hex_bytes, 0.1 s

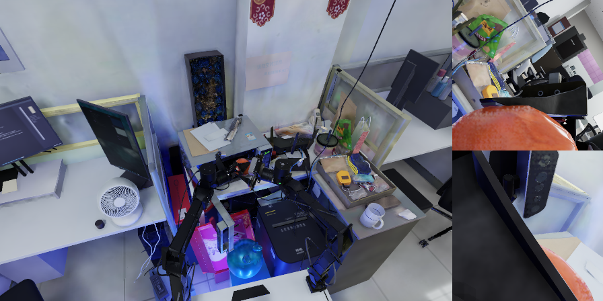R 63 788 705, -93 1 38, 33 -44 83, 68. L 76 785 705, 83 2 56, 33 -83 -45, 87. Camera 1167, 0 70 72, 100 0 0

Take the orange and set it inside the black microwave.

7F87F78077FF7F1805B1D7FE80C76280080080000B
